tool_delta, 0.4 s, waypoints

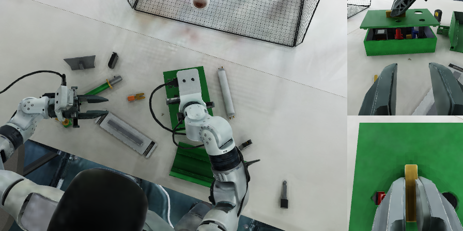R 27 804 297, -11 71 70, 99 0 16, 10. L -181 789 251, 99 11 7, 7 1 -100, 27. Camera 889, -1 96 28, 100 1 0

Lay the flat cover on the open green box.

R496502503500500500490 L500500500500500500499
